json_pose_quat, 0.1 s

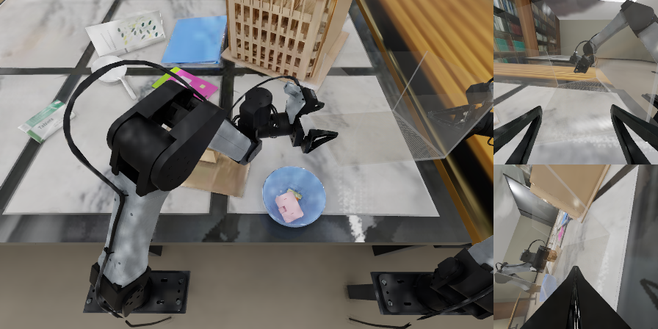R 407 -417 113, 51 82 -26, 28 -45 -85, 0. L 370 -114 137, 14 -99 2, -99 -13 5, 98. Camera 2 77 556, 50 0 -87, 0 -100 0
{"right": {"position": [0.407, -0.417, 0.113], "rotation": [0.525, -0.795, 0.023, -0.303], "gripper": 0.000}, "left": {"position": [0.370, -0.114, 0.137], "rotation": [0.483, 0.541, -0.447, 0.524], "gripper": 0.098}}

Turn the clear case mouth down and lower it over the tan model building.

{"right": {"position": [0.402, -0.380, 0.142], "rotation": [0.581, -0.777, 0.097, -0.223]}, "left": {"position": [0.342, -0.134, 0.158], "rotation": [0.547, 0.576, -0.381, 0.473]}}
